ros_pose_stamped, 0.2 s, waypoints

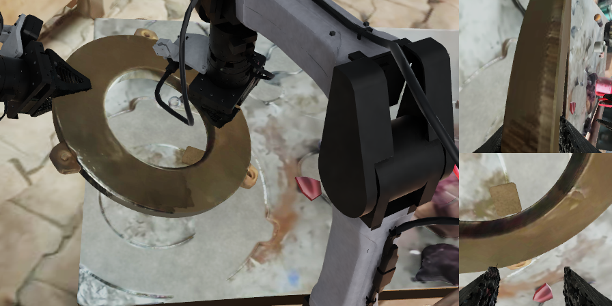R 335 -115 125, 6 -7 -100, 82 -56 9, 47. L 377 98 116, 32 -77 -56, 1 -58 81, 31. Camera -119 2 719, 53 -16 -83, -9 -99 14
right_pose: {position: {x: 0.3350, y: -0.1149, z: 0.1254}, orientation: {x: 0.884, y: 0.465, z: 0.011, w: 0.044}}
right_gripper: {position: 0.0474}
left_pose: {position: {x: 0.3770, y: 0.0981, z: 0.1158}, orientation: {x: 0.879, y: 0.078, z: 0.139, w: 0.449}}
left_gripper: {position: 0.0315}

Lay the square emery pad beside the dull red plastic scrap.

right_pose: {position: {x: 0.3199, y: -0.1065, z: 0.1321}, orientation: {x: 0.830, y: 0.545, z: -0.096, w: 0.072}}
right_gripper: {position: 0.0469}
left_pose: {position: {x: 0.3988, y: 0.0978, z: 0.1362}, orientation: {x: 0.869, y: 0.034, z: 0.203, w: 0.450}}
left_gripper: {position: 0.0000}
